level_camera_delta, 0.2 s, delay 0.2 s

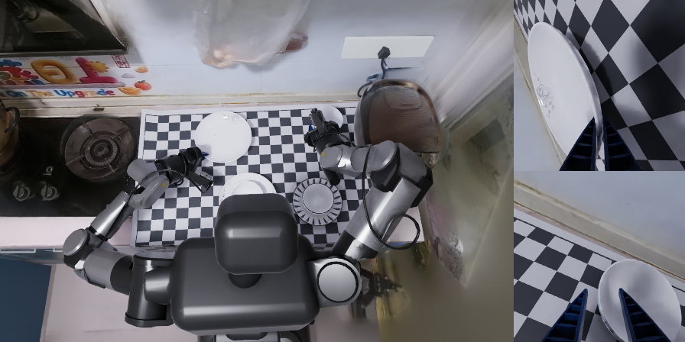R 203 1125 604, -15 59 79, 89 -27 36, 36. L -210 1161 497, 50 68 54, -45 74 -50, 7. Camera 1206, -1 94 35, 100 1 0

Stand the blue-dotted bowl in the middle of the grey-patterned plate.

R500526511499500501464 L426488434501500500493
